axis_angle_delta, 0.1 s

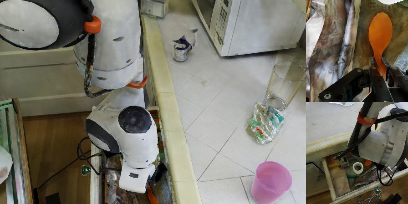R 388 -138 -159, 8 3 -100, 99 10 8, 13. Camera 239 -527 641, 27 64 -72, 92 -39 0

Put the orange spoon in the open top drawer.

position: -0.3 -0.6 -1.1; rotation: -0.85 0.51 -0.15 0.6; gripper: 0.0
